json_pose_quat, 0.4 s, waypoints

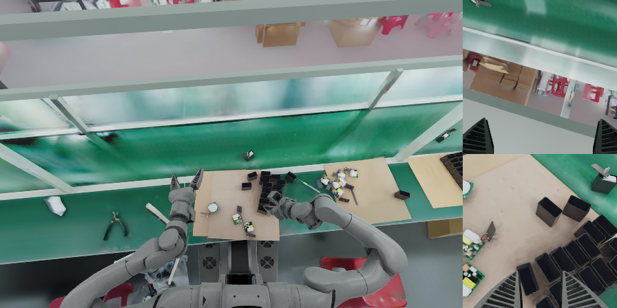R 400 -148 167, 40 27 -87, 74 -66 13, 45. L 475 230 371, 94 0 -35, -10 95 -28, 119. Camera 39 36 1324, 49 0 -87, 0 -100 0
{"right": {"position": [0.400, -0.148, 0.167], "rotation": [0.040, -0.878, -0.408, -0.248], "gripper": 0.045}, "left": {"position": [0.475, 0.230, 0.371], "rotation": [0.562, -0.123, 0.813, -0.086], "gripper": 0.119}}

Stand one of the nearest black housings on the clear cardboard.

{"right": {"position": [0.403, -0.136, 0.161], "rotation": [0.043, -0.865, -0.466, -0.179], "gripper": 0.028}}
